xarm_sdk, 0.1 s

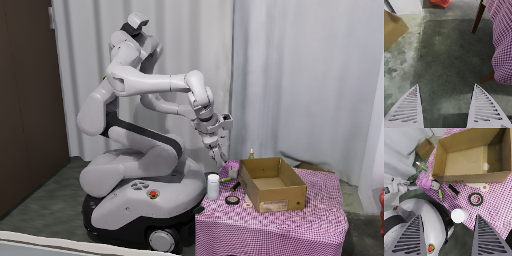R 468 -344 208, 7 49 -87, 47 -78 -41, 119. L 433 230 -143, 50 1 -86, -2 -100 -2, 119. Base. Camera 754 -1825 878, -24 91 -34, 97 25 0
right.set_servo_cartesian([468.3, -343.8, 207.9, -154.7, -16.5, 23.5])
right.set_gripper_position(840)
left.set_servo_cartesian([433.0, 229.9, -143.3, -178.7, -30.2, -1.6])
left.set_gripper_position(841)
base.move(0.0, 0.0, 0.0)

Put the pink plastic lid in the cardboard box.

right.set_servo_cartesian([468.4, -344.0, 207.6, -154.7, -16.5, 23.5])
left.set_servo_cartesian([433.1, 229.9, -143.2, -178.7, -30.2, -1.6])
base.move(9.6, 2.1, 0.2)
